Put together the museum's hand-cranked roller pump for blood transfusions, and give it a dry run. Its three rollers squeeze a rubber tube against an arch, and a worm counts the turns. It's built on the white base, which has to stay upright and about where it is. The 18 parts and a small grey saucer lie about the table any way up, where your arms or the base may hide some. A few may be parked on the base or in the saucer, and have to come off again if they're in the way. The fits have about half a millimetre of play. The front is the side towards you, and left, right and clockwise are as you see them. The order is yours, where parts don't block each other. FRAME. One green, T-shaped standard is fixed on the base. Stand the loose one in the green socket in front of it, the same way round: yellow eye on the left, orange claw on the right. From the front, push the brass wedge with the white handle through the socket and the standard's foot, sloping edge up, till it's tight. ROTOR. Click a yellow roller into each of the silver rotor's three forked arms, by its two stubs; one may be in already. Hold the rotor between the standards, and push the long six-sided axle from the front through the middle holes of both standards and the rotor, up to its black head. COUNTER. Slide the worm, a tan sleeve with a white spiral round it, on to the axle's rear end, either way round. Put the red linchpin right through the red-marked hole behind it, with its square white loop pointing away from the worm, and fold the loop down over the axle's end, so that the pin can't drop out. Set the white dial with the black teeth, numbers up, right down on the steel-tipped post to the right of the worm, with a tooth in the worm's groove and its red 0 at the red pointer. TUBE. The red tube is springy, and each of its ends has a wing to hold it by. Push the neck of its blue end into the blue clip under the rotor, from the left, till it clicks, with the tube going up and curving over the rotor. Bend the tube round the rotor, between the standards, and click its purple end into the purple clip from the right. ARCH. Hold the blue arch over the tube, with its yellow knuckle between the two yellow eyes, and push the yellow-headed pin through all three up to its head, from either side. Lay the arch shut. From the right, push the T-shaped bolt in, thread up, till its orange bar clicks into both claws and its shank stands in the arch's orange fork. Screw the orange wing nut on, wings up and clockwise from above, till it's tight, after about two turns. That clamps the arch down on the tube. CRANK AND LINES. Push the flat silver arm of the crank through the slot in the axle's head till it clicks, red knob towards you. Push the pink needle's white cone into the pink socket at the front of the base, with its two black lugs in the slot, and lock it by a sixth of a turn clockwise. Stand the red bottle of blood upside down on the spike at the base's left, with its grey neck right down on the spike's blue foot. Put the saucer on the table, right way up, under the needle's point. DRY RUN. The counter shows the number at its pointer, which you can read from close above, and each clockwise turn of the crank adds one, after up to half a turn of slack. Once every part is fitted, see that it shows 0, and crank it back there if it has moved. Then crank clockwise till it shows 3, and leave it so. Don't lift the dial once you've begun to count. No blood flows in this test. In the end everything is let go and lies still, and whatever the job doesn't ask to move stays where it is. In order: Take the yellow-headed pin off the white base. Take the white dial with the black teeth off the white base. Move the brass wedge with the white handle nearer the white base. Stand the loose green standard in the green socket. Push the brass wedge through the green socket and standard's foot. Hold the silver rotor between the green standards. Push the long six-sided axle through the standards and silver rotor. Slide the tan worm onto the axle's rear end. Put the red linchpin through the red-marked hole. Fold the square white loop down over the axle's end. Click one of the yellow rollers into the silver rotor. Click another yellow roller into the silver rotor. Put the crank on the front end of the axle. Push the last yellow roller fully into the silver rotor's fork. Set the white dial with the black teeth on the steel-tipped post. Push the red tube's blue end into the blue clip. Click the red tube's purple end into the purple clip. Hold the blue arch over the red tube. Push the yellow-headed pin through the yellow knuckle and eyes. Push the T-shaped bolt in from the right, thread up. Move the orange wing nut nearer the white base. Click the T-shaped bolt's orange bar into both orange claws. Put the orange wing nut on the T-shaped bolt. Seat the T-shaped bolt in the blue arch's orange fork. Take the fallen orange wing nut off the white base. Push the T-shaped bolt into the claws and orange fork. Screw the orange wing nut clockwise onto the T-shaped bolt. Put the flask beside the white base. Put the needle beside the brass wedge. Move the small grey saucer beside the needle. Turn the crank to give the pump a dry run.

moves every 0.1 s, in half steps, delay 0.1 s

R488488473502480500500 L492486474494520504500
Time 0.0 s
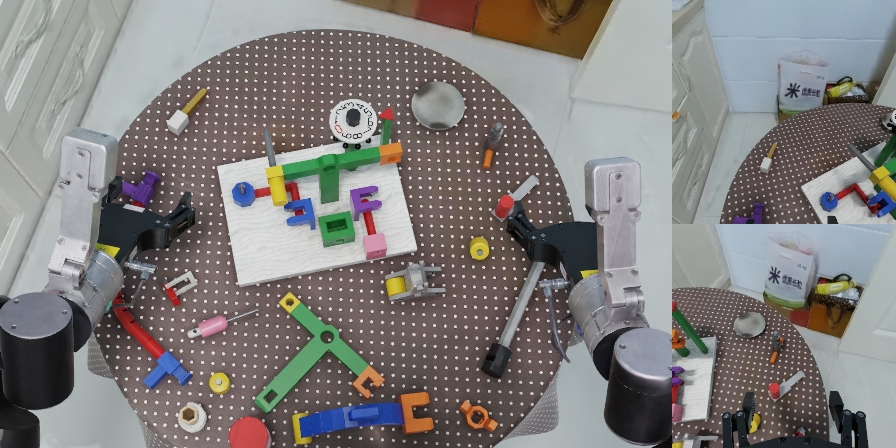C571 R554729339490557582599500511070e578720213 L447730342520560577597498476070e404715224

R478476443502462500500 L485474449490538507500
R480466413502446498500 L463458430489554515500
R471462398502434498500e636378431 L460454412483564517500e321308496
R484474415502446494500e603392451 L459460431487552517500e364314499
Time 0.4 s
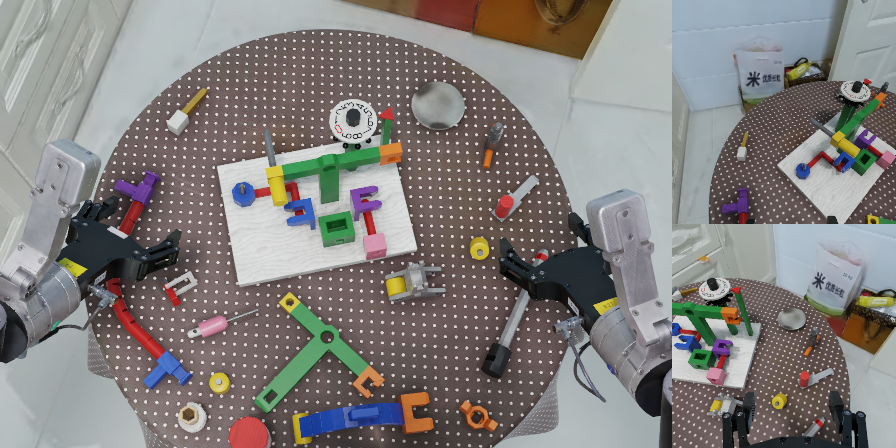C571 R548722327463554576591503542070e592710205 L446724330541567562585497447070e386702223

R490488439500462494500 L467478450491538517500
R496496470500482498500 L482494473494518506500
R501500490 L490500495
hold
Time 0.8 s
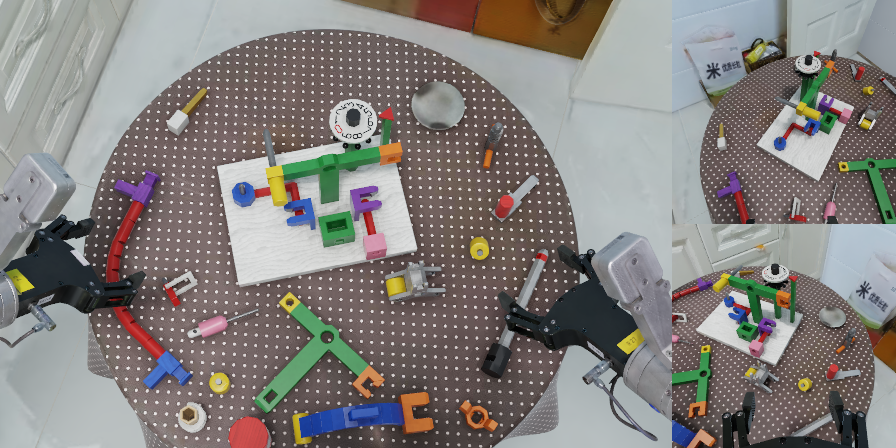C571 R546719317448554566579500561070e604696199 L441719322548573549571500430070e370678223

hold
hold
L523504511493484492464
L545508521485466485464
